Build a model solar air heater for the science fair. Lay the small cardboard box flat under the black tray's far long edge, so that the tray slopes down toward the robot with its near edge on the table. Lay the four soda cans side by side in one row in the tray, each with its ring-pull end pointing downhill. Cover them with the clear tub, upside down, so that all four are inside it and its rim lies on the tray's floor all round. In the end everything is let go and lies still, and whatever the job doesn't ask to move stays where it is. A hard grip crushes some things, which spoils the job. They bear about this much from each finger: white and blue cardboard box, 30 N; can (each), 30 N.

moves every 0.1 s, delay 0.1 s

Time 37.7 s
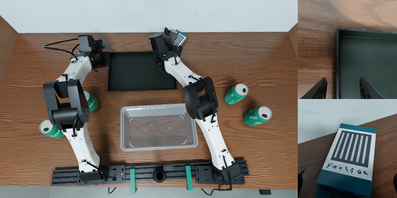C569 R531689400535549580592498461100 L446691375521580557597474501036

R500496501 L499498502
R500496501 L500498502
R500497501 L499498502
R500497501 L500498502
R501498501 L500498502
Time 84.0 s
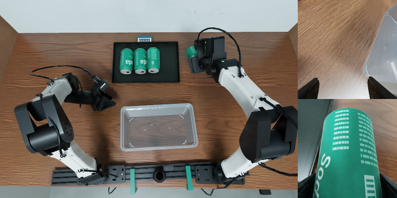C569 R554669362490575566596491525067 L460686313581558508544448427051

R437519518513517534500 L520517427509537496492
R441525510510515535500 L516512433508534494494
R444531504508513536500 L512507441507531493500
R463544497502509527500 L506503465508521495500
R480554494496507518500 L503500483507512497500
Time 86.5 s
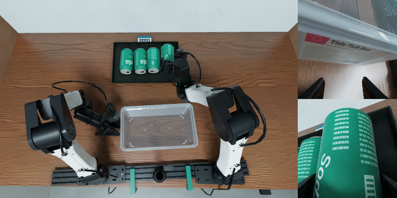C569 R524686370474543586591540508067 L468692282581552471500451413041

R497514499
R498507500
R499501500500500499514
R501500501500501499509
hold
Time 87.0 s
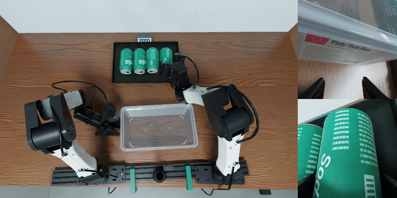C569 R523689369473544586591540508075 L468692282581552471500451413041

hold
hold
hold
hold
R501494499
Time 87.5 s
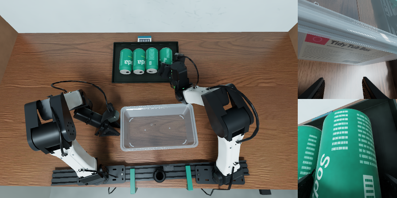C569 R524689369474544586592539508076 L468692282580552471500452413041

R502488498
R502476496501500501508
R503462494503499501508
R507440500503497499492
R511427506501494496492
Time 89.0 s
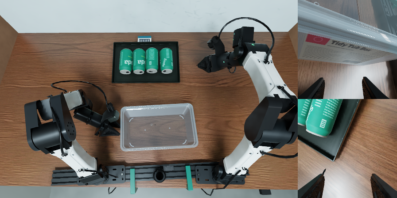C569 R562667349444578528576534556049 L468692282580552471500452412041

R492519446510459510492
R490530441506462510495
R488532440504466511500
R487531439503468512500
R486527437503470514500
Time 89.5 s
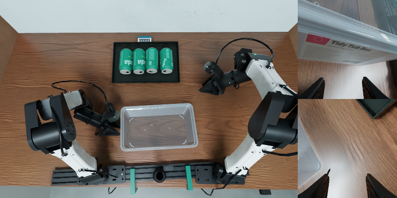C569 R559680323431572495539543581041 L468692282580552471500452412041

R486525437503472515500
R486521437503474516500
R486518436503475516500
R488512442503478515500
R490508449503481514500
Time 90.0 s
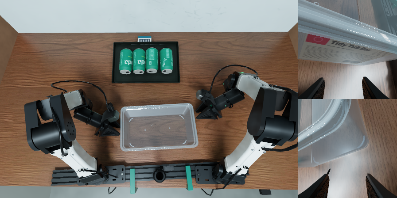C569 R554690296426559467503552585041 L468692282580552471500452412041

R494503469504488510500
R496500485504493507500
R497498496503497504500
R497498497502499503500
R497498497
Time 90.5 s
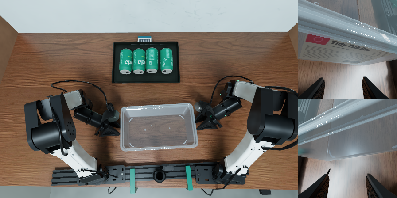C569 R553692288427555460490549586041 L468692282580552471500452412041

R497497498
R498497499
R498497500
R498497500
R498497502
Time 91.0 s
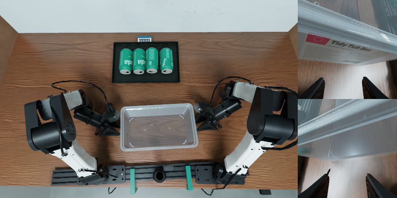C569 R553692287426554460489549586041 L468692282580552471500452412041

R499498502
R500498502
R500499501
hold
hold
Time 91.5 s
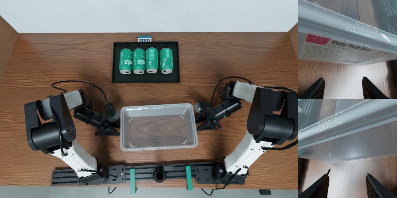C569 R552691288425553460489549586041 L468692282580552471500452412041

R495499500 L506500500
R489499500 L512500500
R484499500 L517499500
R482499501 L520498498
R484496501498503502500 L518495496496497496500
R486493501497505503500 L517493494494496494500
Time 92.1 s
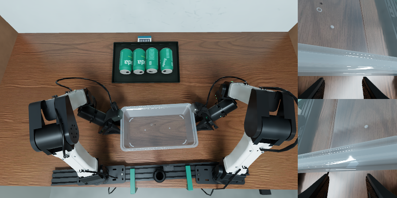C569 R547691287426553459487548587041 L473692284579554471499455411041

R489492502497505504500 L514492495495496494500
R488491502497505505500 L515491495495495493500
R486484503498505506500 L516484496495495492500
R485477503498505508500 L518477497495495490500
R484465506506506508500 L519466500503495490500
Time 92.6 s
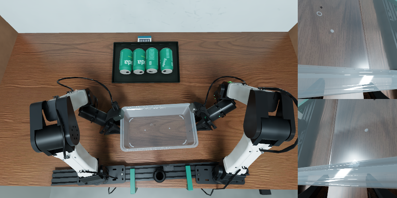C569 R547689286425552459488551585041 L473690283579553470499452412041

R484458511515506510500 L520458506513495489500
R484455513528506511500 L520456511526495489500
R484458513535506512500 L521458511533497488500
R485463513540505514500 L523464511538498486500
R486466512542504515500 L524468509541500485500
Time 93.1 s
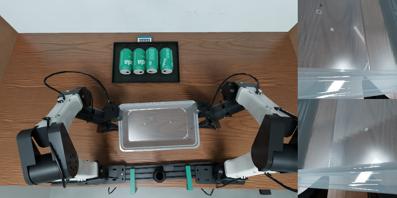C569 R547677290425565484489512599041 L473679288577564494499491400041

R486472510544502516500 L524474507542503485500
R486477508544500516500 L524478505542505485500
R486485505541498515500 L524487501539507484500
R486491502539496515500 L524495497536508484500
R486500497533495514500 L523503493530509485500
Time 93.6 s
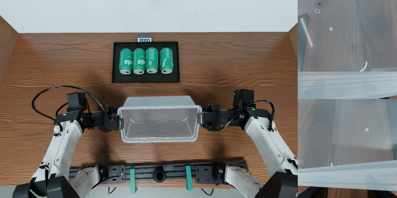C569 R548675297424558529492447584041 L474675298575557534495557418041

R485505494528494514500 L522508488525510486500
R486507492517493512500 L519511485514509488500
R488507491508494510500 L517512483505508489500
R490504494503495508500 L514510486500507491500
R493505496501496506500 L511512488497506492500
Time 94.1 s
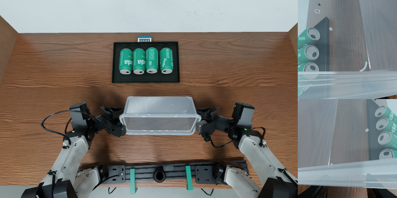C569 R548681298423546545493425565041 L475680300575546548493577437041

R501503497499500502500 L503510489496502495500
R510502499499503499500 L494509490496499499500
R520488503490507506500 L486503482486491502500
R528475509483510514500 L477497478477484505500
R530463519480511519500 L474487478474481509500
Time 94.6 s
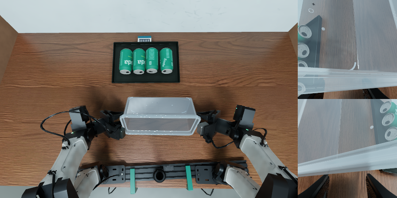C569 R553681296423548542503437578041 L473681293573553543498565424041

R528460523480510520500 L472484479471479511500
R521469520477508518500 L476485474467482510500
R517477519475505515500 L479485472464485508500
R510489516471501511500 L484483480462492505500
R507498514469497508500 L489483487461496502500
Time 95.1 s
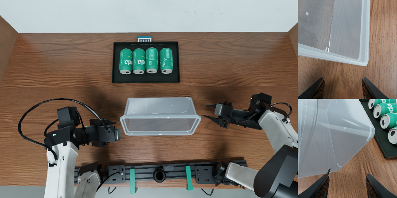C569 R560669301415543530522479595041 L467671280562575525510524403041

R501509509468492502500 L494491505461502497500
R496518505468488498500 L498498517462506494500
R491526499469483494500 L504514532465509491500
R490530494469480492500 L509528540468510489500
R490533489470477489500 L515542538472509488500
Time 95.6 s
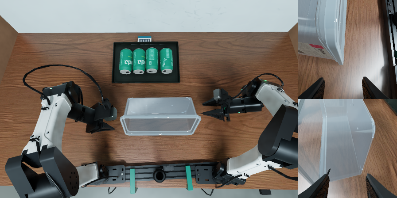C569 R557673302411545498509521597041 L466670286568571483504474403041

R490535485471475488500 L519548534477507487500
R496526489481482489500 L515532519486504490500
R502518494490490492500 L509515508494502493500
R507508499496496494500 L504502503499501496500
R506506502498498496500 L503501501499501497500
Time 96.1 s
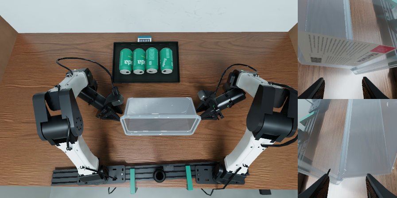C569 R552681298419547465489547588041 L470683297573557463493453412041

R505506502498499497500 L503502499498501497500
R505506502498499497500 L503503498498500497500
R504505501498500498500 L503503499498500498500
R502503501 L502503499
R501502501 L501502499
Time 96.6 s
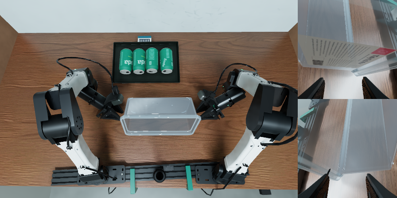C569 R553682298421548463489549587041 L471683297574556463492452413041

hold
hold
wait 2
R495500501 L505500500
R491500502 L509500501
R488500503 L513500502
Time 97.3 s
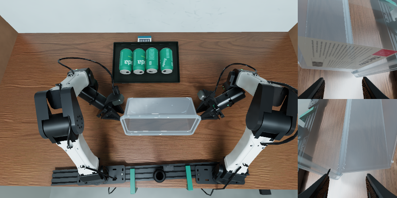C569 R553683298421549463490549586041 L472683297574555461490452413041

R485498503 L514501504
R484494503499502503500 L513498504499498499500
R484491503499503504500 L513494504498497497500
R485490504499504506500 L512493504498496496500
R484488504499505507500 L514491505499495494500
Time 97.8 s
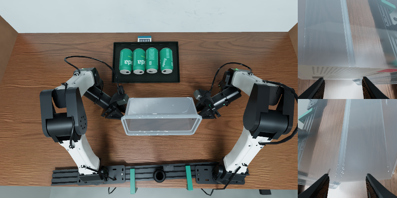C569 R550683298422549462489550586041 L476683297574554460489452413041

R482479505499505508500 L517481506498494493500
R479469505499506509500 L520472507498493491500
R477455508511506510500 L521457510510493490500
R475444512524506511500 L522446513523493489500
R473433517535505513500 L521435517535494488500
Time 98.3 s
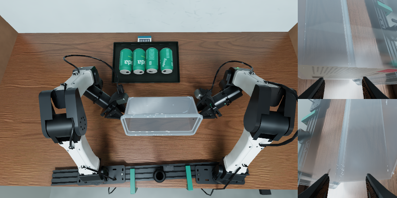C569 R550677299423553465490544589041 L476678298574557464489456411041

R471431518540504515500 L520432519540495487500
R467433524542502517500 L519435524542497485500
R464432529544500518500 L518437528543498483500
R459434535544498520500 L516441536543500482500
R456435537544495522500 L517442540544503482500
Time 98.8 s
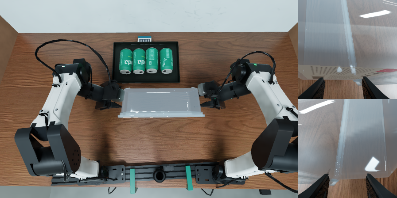C569 R548661312425566502488484598041 L474661310573568502490514401041

R451440538541492522500 L517448546545505482500
R448445536539489522500 L519451546545508482500
R445455533536486521500 L520459545544511483500
R442466527534483519500 L522467542542514484500
R441482523531481517500 L525484537539516485500
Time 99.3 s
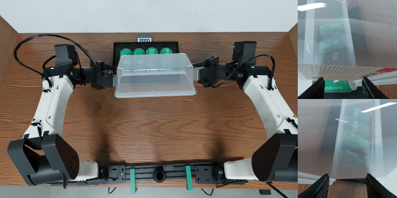C569 R541647342424547544487422561041 L468648340573551546490575434041

R439499520527479514500 L528501533534518486500
R438513516522478512500 L532515527527520487500
R437518513522478509500 L534521524524521489500
R437519504516478507500 L538522514517521490500
R438519497510478506500 L541522505510522491500
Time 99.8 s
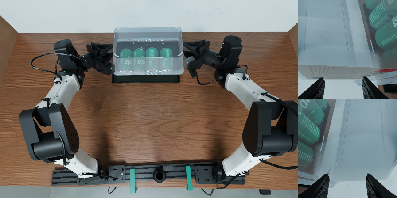C569 R536651364422521558489403521041 L462651364573523564487597479041

R441519487504478505500 L544523492503522491500
R443518480502477505500 L547522485500522492500
R444519474501477504500 L548522482498522492500
R444521473500477504500 L548524480497522492500
R444522472500477504500 L549527480497521492500
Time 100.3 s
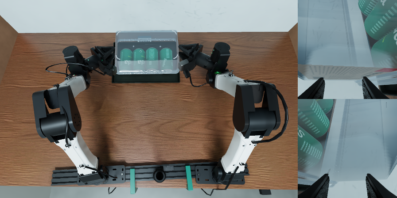C569 R534666371422517560490402515041 L461666371574518565487598487041

R444523471500477504500 L549527479497521493500
R447521472500478504500 L547525479496520493500
R449520474499479504500 L545524480496519493500
R455515478499481504500 L538520484497516494500
R462513483500484503500 L531516488498513495500
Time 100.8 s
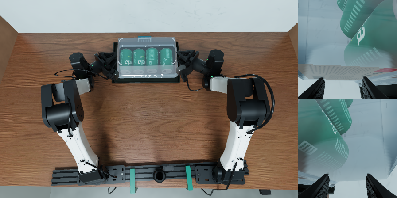C569 R534679373422518560490402515041 L460679372574518565488598486041

R472506488501489503500 L520509493499509496500
R481501494501493502500 L509504499500504497500
R491500496499496502500 L500498501500501498500
R501501498497498501500 L490497502499498498500
R510496496497498501500 L480493501
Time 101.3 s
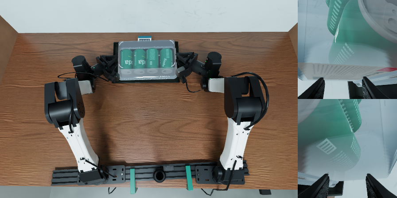C569 R534682373422517560490402515041 L460683372574519565488598485041

R519491495 L472488500
R526475493501498501540 L464473499501498499540
R533459493503498500540 L461458499503498501540
R521457493505498500529 L473457500506499502529
R508463494508497500510 L482462503509499503511
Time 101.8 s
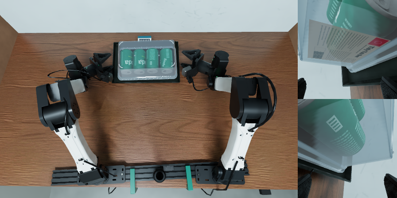C569 R544679373422520559491403522085 L450681370574521564492597478085

R500478494506497500505 L492472503508499502505
R498487494503497499500 L494478502505499501500
R498488494503497499500 L493478503505499501500
R498487495504498499500 L493479503505499501500
R499486496504498500500 L493480503504498501500
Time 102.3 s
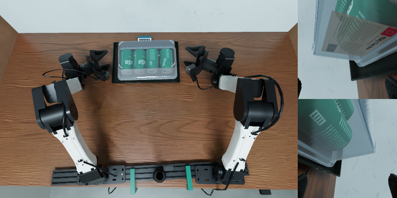C569 R544676372421519558491402519089 L450678371574520564491598481090

R499491496 L494484502503498501500
R499497497 L497490502
R500502498 L498498502
L499502501
L499502501
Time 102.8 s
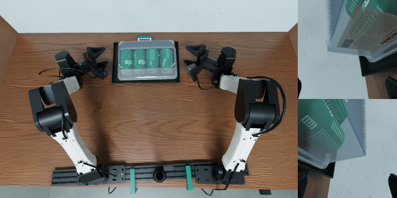C569 R544674371420517558491402517089 L449673371574518565490598485090

L499503501
L499503501
L499502501
L499502501
L499502501
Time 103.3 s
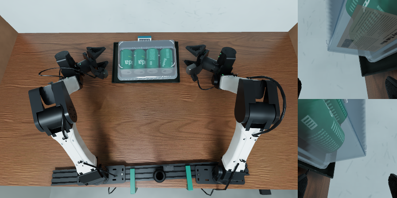C569 R544674371420517558491402516089 L448673371573518565490598484090

L499502500
hold
hold
hold
hold
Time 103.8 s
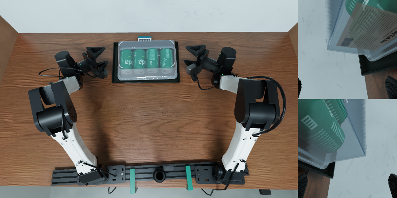C569 R544674371420517558491402516089 L448673371573518566490598484090

hold
hold
hold
hold
hold
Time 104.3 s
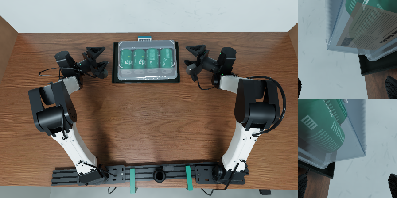C569 R544674371420517558491402516089 L448673371573518566490598484090

hold
hold
hold
hold
hold
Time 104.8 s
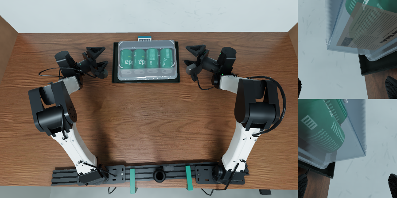C569 R544674371420517558491402516089 L448673371573518566490598484090

done
